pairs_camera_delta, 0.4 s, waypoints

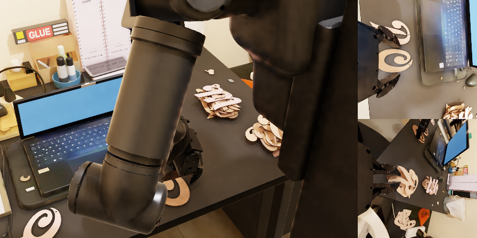R 315 29 1232, -61 33 72, 56 -46 69, 20. L -23 172 1143, -14 53 84, 93 -23 30, 91. Camera 838, 0 -79 -61

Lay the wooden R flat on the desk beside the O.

R: position x=-22 y=+11 z=-13 rotation rx=+0.3 ry=-0.1 rz=-1.5 grip=-20 | L: position x=-7 y=-16 z=-15 rotation rx=+1.0 ry=+2.9 rz=+2.0 grip=-1
